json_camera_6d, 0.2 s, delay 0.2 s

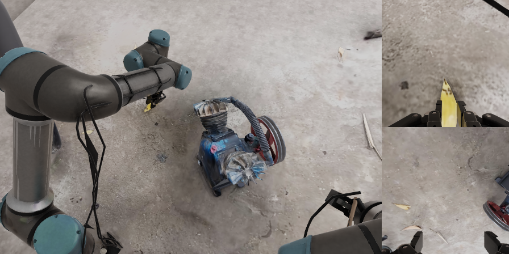R 337 173 585, 30 14 94, -81 -48 33, 87. L -167 -100 1237, -19 68 71, -67 -62 41, 24. Camera 1011, 0 -55 -83
{"right": {"position": [0.337, 0.173, 0.585], "rotation": [-0.501, 0.865, 0.025, -0.813, -0.480, 0.329], "gripper": 0.087}, "left": {"position": [-0.167, -0.100, 1.237], "rotation": [-0.717, 0.399, -0.572, -0.671, -0.619, 0.408], "gripper": 0.024}}

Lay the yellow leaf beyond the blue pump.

{"right": {"position": [0.337, 0.173, 0.585], "rotation": [-0.501, 0.865, 0.025, -0.813, -0.480, 0.329], "gripper": 0.087}, "left": {"position": [-0.173, -0.107, 1.264], "rotation": [-0.724, 0.388, -0.570, -0.661, -0.627, 0.413], "gripper": 0.000}}
